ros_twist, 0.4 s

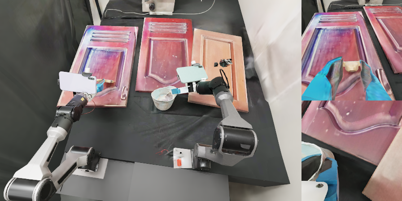R 329 -163 91, 46 42 -78, 34 -90 -28, 7. L 367 232 158, 87 -14 -48, -15 -99 1, 24. Camera -160 -35 883, 48 0 -88, -1 -100 -1

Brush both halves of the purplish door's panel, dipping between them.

right_twist: {linear: {x: 0.000, y: 0.000, z: 0.000}, angular: {x: 0.00, y: 0.00, z: 0.00}}
right_gripper: {position: 0.005}
left_twist: {linear: {x: 0.040, y: -0.003, z: -0.004}, angular: {x: 0.01, y: 0.05, z: 0.00}}
left_gripper: {position: 0.000}
